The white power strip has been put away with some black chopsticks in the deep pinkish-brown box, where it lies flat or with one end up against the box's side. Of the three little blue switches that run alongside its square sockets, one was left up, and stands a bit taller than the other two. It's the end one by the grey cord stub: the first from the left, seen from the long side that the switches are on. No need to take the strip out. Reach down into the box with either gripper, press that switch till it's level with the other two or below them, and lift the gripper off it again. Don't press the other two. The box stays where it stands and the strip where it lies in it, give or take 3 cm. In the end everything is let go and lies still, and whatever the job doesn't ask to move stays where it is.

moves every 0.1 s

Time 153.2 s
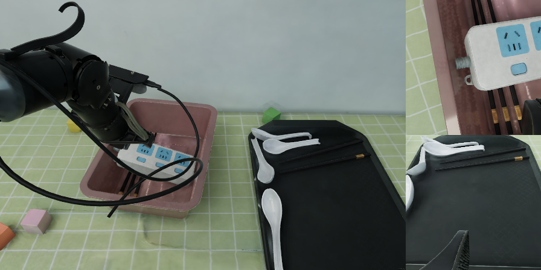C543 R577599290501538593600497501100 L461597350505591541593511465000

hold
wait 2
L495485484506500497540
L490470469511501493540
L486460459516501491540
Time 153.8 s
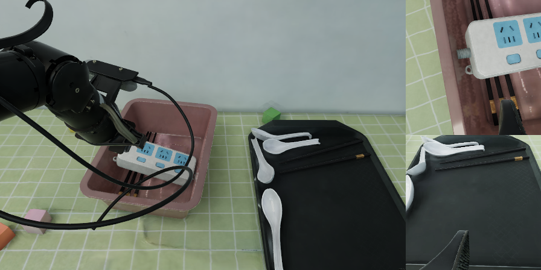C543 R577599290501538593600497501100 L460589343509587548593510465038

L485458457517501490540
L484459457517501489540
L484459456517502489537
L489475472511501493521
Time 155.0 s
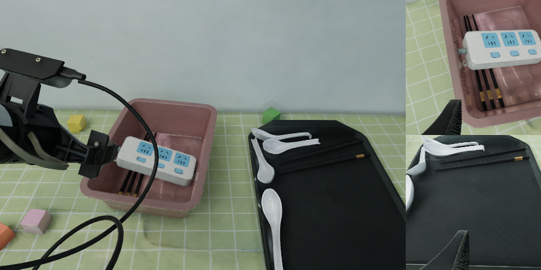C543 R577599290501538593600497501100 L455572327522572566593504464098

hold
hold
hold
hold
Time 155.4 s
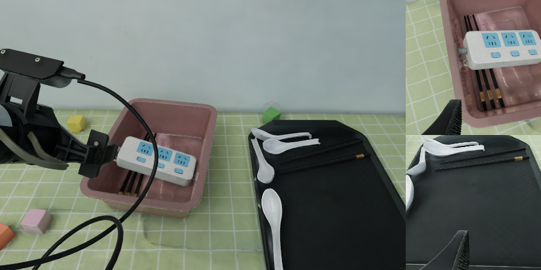C543 R577599290501538593600497501100 L454572327522572566593504464098

hold
hold
hold
hold
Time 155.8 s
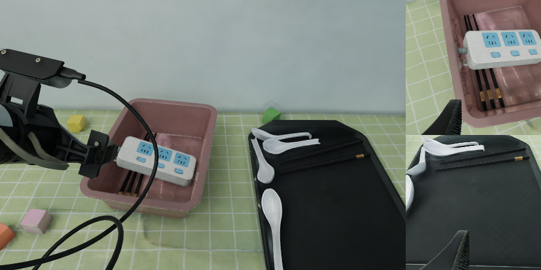C543 R577599290501538593600497501100 L454572327522572566593504464098

hold
hold
hold
hold
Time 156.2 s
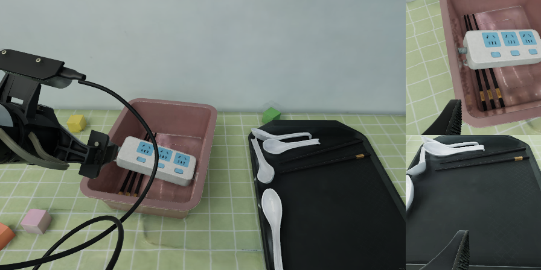C543 R577599290501538593600497501100 L454572327522572566593504464098

done
